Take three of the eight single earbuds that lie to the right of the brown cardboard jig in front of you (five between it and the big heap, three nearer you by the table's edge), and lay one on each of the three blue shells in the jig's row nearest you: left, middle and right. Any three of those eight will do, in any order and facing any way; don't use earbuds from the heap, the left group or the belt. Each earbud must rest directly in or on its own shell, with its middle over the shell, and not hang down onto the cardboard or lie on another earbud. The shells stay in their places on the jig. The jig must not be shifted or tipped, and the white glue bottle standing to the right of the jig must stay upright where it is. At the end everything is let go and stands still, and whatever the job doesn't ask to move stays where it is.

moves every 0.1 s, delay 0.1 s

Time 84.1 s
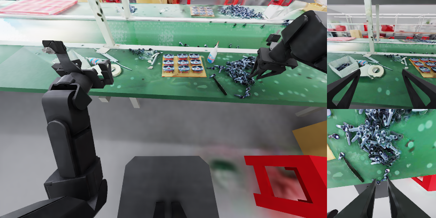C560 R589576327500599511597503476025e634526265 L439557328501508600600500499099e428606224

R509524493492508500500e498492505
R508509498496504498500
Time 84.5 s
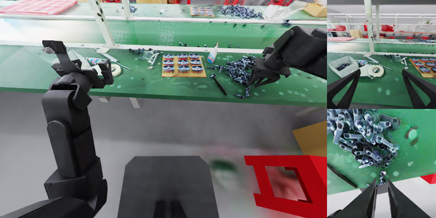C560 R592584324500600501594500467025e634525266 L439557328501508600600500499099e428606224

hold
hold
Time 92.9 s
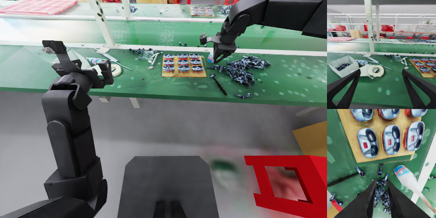C560 R562582361501599512512488599025e601506298 L439557328501508600600500499099e428606224

R505507499
R504501499
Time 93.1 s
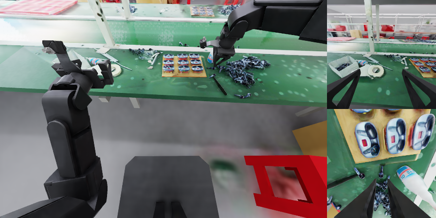C560 R562585360501599512512488599025e602508298 L439557328501508600600500499099e428606224

R504497499
R504497499
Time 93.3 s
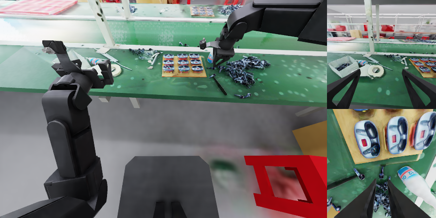C560 R562585360501599512512488599025e602508298 L439557328501508600600500499099e428606224

R504497500
R504497500
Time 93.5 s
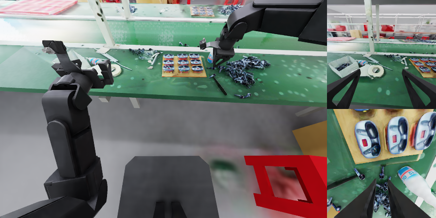C560 R562585360501599512512488599025e602508298 L439557328501508600600500499099e428606224

R503497500
R501498500
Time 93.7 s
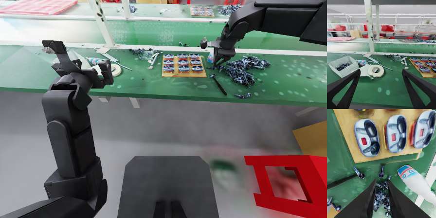C560 R563585360500599512513488598025e603508298 L439557328501508600600500499099e428606224

hold
hold
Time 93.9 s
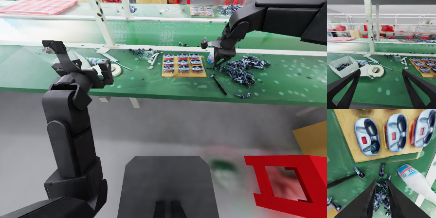C560 R563585360500599512513488598025e603508297 L439557328501508600600500499099e428606224

hold
R500506501
R500513502501499500500
R500517502
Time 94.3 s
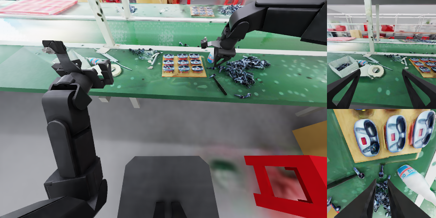C560 R563585361500599513513487598025e603509297 L439557328501508600600500499099e428606224

R499519499
R499514501
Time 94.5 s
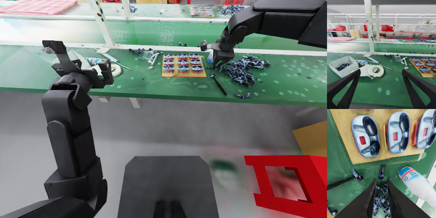C560 R563588360500599513512487598025e603510298 L439557328501508600600500499099e428606224

R500510502
R500507502
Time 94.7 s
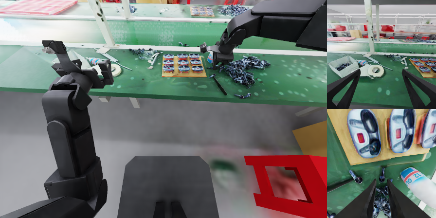C560 R564590360500599513512487598025e603511298 L439557328501508600600500499099e428606224

R498506501
R498505501
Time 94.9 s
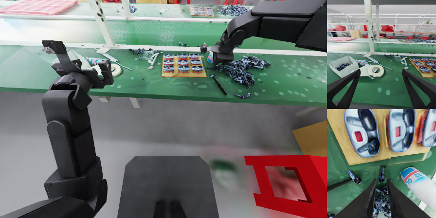C560 R564590360500599513513487598025e603511298 L439557328501508600600500499099e428606224

R497505500
R497505500
R497505500
R497504500
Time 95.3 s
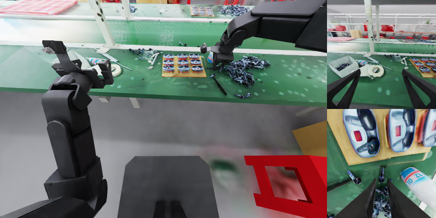C560 R564591360500599513513487598025e603512298 L439557328501508600600500499099e428606224

R497502501
R498501501
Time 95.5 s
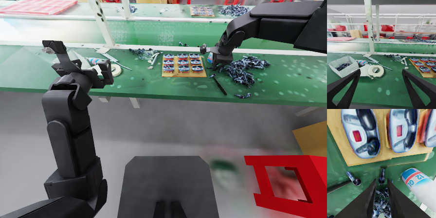C560 R564591360500599513513487598025e603512298 L439557328501508600600500499099e428606224

hold
hold
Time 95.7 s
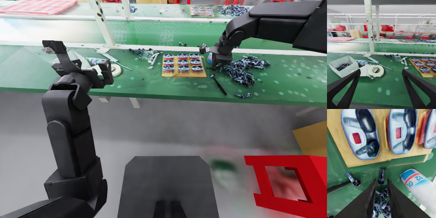C560 R563591361500599513513487598025e602512298 L439557328501508600600500499099e428606224

hold
R500500500499500500483
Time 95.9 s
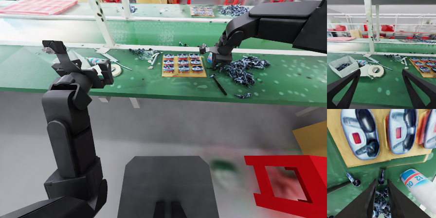C560 R563591361500599513513487598025e602512298 L439557328501508600600500499099e428606224

R500500500499500500483
R499500500500500500491
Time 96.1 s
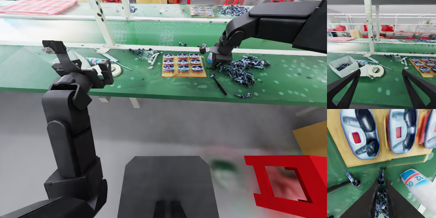C560 R564591361500599513513487598015e602512298 L439557328501508600600500499099e428606224

hold
R499500498
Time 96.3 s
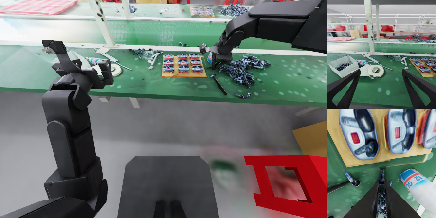C560 R564591361500599513513487598012e602512299 L439557328501508600600500499099e428606224

hold
R500495499500500500505
R500490500
R499481500
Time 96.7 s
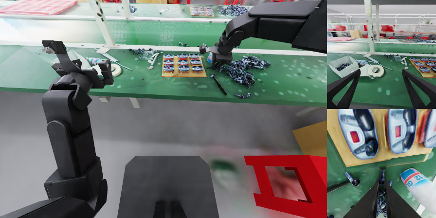C560 R564591361501599512513488598012e602512299 L439557328501508600600500499099e428606224

R500474501500499500500
R488465503500496500500
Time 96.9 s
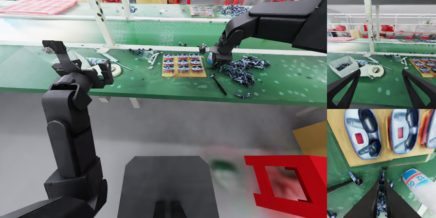C560 R563590360501599510512490599012e602511298 L439557328501508600600500499099e428606224

R477462504500495500500
R454474503498493500500
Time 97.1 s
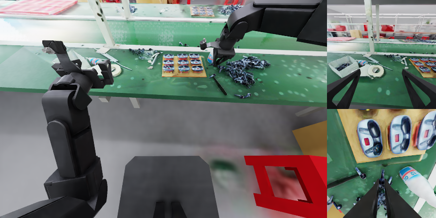C560 R561584359500600509510491599012e601508299 L439557328501508600600500499099e428606224

R437484501497491500500
R435494501497491499500
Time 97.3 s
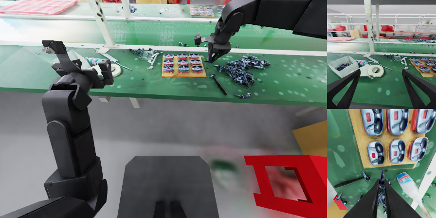C560 R551581359499600506505494600012e595506301 L439557328501508600600500499099e428606224

R442496501497492499500e457503517
R461503503498495499500e467506512
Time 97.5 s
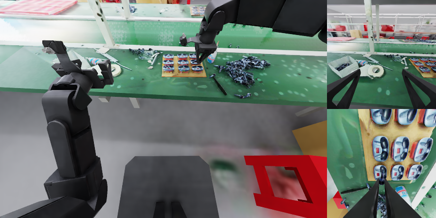C560 R540580358499600504499496600012e588506305 L439557328501508600600500499099e428606224

R470510503498497502500
R486517500
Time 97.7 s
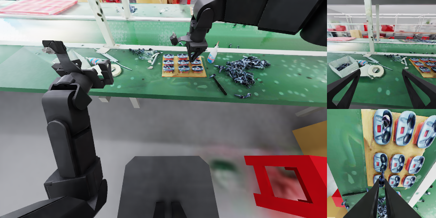C560 R530580359500600502494498600012e580507308 L439557328501508600600500499099e428606224

R494518501499500500500
R500513502
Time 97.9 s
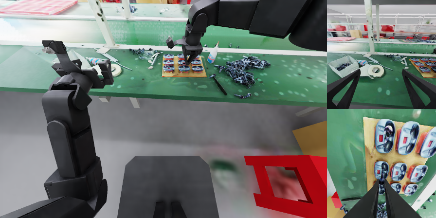C560 R527583358499600500493500600012e577509309 L439557328501508600600500499099e428606224

R501510502
R500506502
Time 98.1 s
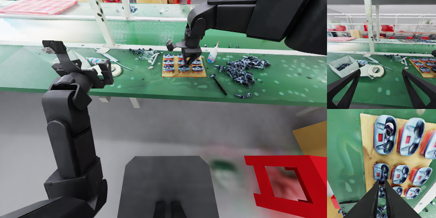C560 R527586358499600500493500600012e576511309 L439557328501508600600500499099e428606224

R500503501
hold
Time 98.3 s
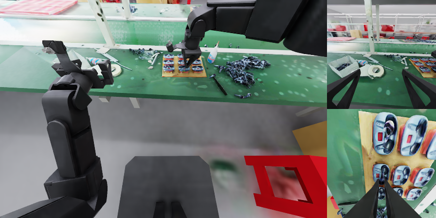C560 R527587358499600500493500600012e576511309 L439557328501508600600500499099e428606224

hold
hold
R500500501500500499515
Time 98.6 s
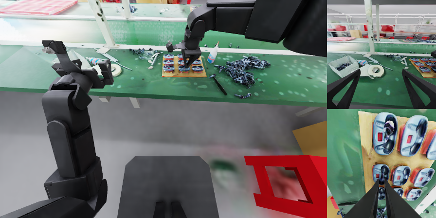C560 R527587358499600500493500600012e576511309 L439557328501508600600500499099e428606224

R500500501500500499515
R499500501500500500511
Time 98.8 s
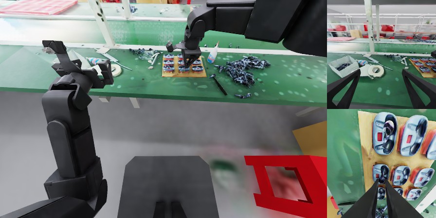C560 R527587358499600500493500600020e576511309 L439557328501508600600500499099e428606224

hold
hold
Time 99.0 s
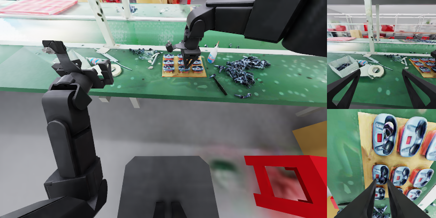C560 R527587359499600500493500600025e576511309 L439557328501508600600500499099e428606224

hold
R500492500
R500485500
R510479497500496501500
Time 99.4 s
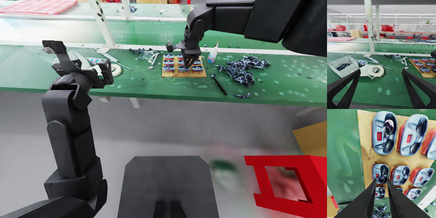C560 R527587358500600500493500600025e576511309 L439557328501508600600500499099e428606224

R522474496502493500500
R544477492502489500500
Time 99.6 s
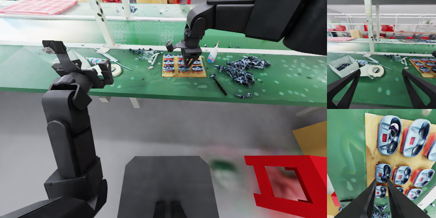C560 R527584357500600498488502599025e577510309 L439557328501508600600500499099e428606224

R563484488502486500500
R567492486501487501500
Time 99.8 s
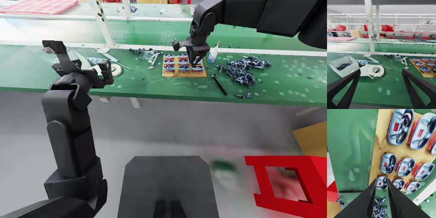C560 R536581354501600499477501597025e583508307 L439557328501508600600500499099e428606224

R560494485501487502500
R541501487501489502500
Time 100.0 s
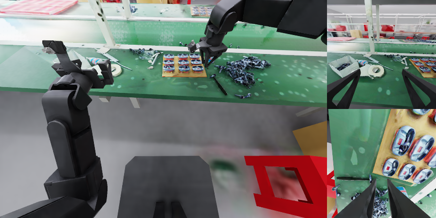C560 R550580352502600500468500595025e593508303 L439557328501508600600500499099e428606224

R529511486499492502500
R515517489498494502500
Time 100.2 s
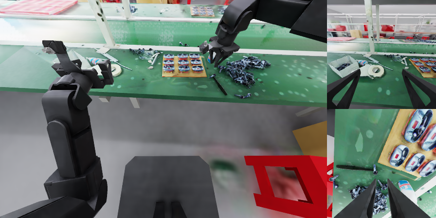C560 R558580350502600501460500592025e600511299 L439557328501508600600500499099e428606224

R508514495499496502500
R504507498e505506497
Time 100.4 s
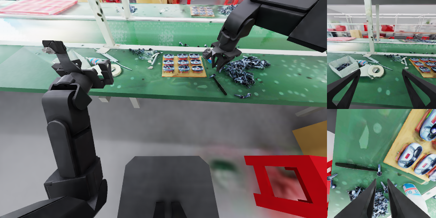C560 R560584349501600500456501590025e602515299 L439557328501508600600500499099e428606224

R502502499e504498498
R506498500
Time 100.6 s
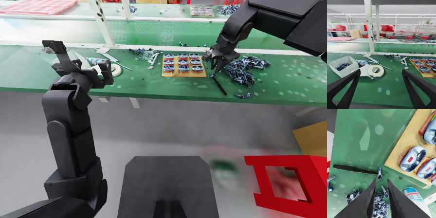C560 R559586348499600499455501589025e603517298 L439557328501508600600500499099e428606224

R505494502
R505494502
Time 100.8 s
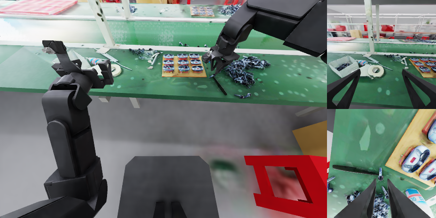C560 R559586348500600498455501589025e602517298 L439557328501508600600500499099e428606224

R505494502
R504494502
R504496501
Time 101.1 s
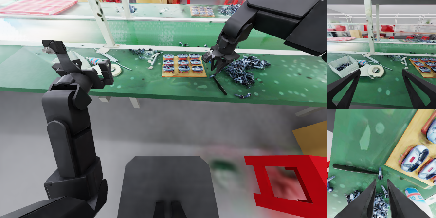C560 R559586348500600499455501589025e603517298 L439557328501508600600500499099e428606224

R503499500
hold
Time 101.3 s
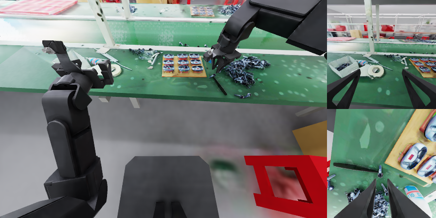C560 R560585348500600500455500589025e603516298 L439557328501508600600500499099e428606224

hold
hold
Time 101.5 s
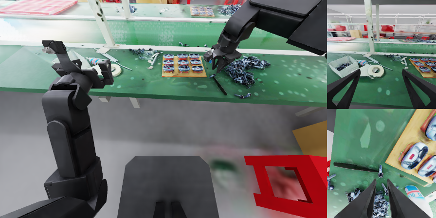C560 R560585348500600500455500589025e603516298 L439557328501508600600500499099e428606224

R502507500
R503514500
R500517498
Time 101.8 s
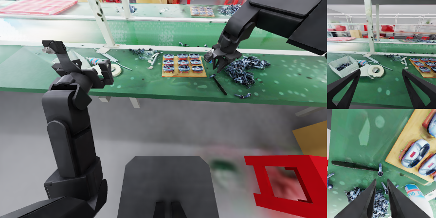C560 R561585349502600502455499589025e603517298 L439557328501508600600500499099e428606224

R499523495
R499519495e499504500
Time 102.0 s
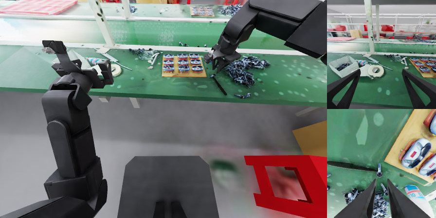C560 R561586349501600502455499589025e604518298 L439557328501508600600500499099e428606224

R497512497e498496501
R502506498
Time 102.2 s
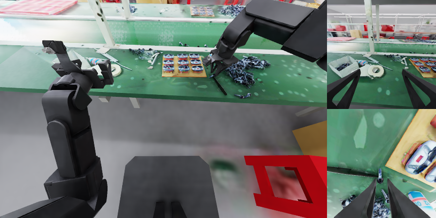C560 R561591348499600500456500590025e604520298 L439557328501508600600500499099e428606224

R499499501
hold
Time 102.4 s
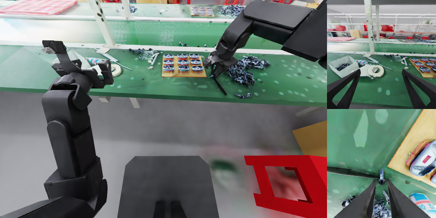C560 R562592348500600499456501590025e603520298 L439557328501508600600500499099e428606224

hold
R499500500500500501483
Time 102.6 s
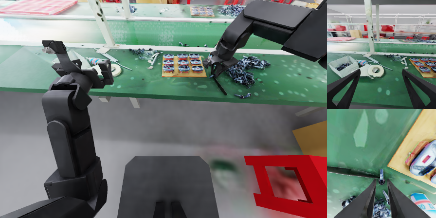C560 R562592348500600500455501590025e603520298 L439557328501508600600500499099e428606224

R498500500501500501483
R499500500501500500491
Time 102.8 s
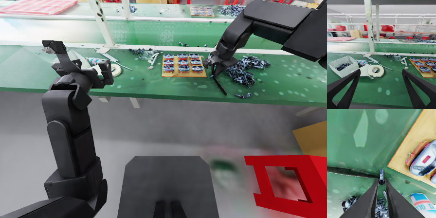C560 R562592348500600500455501589017e603520298 L439557328501508600600500499099e428606224

hold
hold
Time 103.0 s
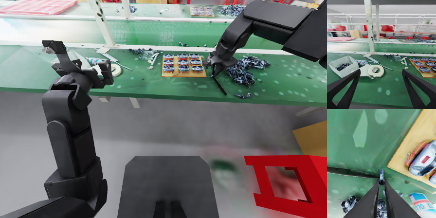C560 R561592348500600501455500589012e604520298 L439557328501508600600500499099e428606224

hold
R500496500500500501505
R500492500
R500483501500501500500
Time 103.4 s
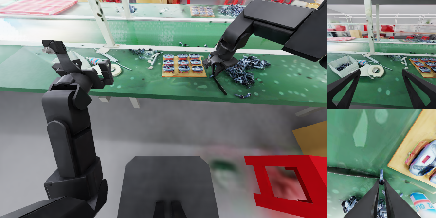C560 R561592348500600500455500590012e604519298 L439557328501508600600500499099e428606224

R499476502501502500500e495467501
R493472508501506499500e486457505
